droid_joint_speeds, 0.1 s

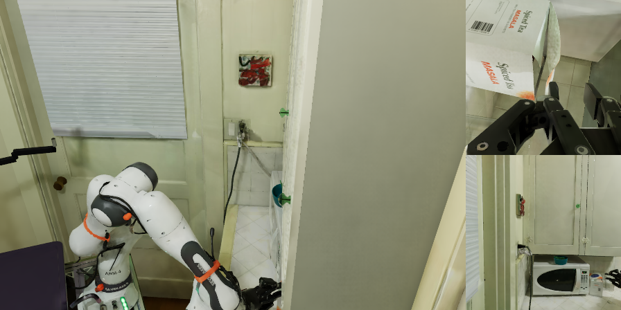R joints 97 -19 -147 -136 110 120 -76, 518 -319 176, 97 16 -17, 15 16 98, 30. Camera -6 -1235 1396, 30 79 -54, 93 -36 0

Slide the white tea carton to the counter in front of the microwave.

[0.00, -0.02, 0.06, -0.05, 0.23, 0.01, -0.15, 0.65]
